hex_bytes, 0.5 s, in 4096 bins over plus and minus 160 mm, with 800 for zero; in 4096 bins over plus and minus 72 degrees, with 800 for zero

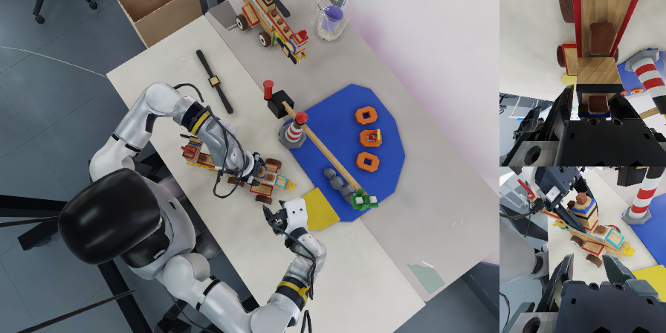R 59 753 37, -45 59 67, 89 31 32, 43. L 25 773 125, 47 87 -13, 28 0 96, 43. Camera 900, 0 98 19, 100 0 0

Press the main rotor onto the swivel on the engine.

80080080080080080076E7FF801667800800800778
